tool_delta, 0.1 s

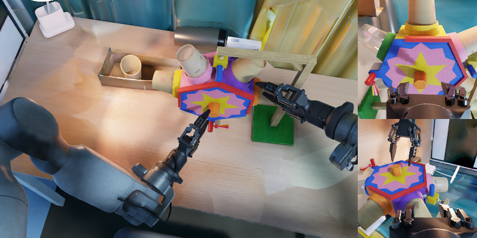R 193 721 397, -65 42 63, -51 -86 6, 50. L 76 880 399, 58 -3 82, -3 -100 -1, 70. Camera 1089, 0 91 41, 100 0 0

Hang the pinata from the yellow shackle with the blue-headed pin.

R501502499500500500501 L511494470502500500501
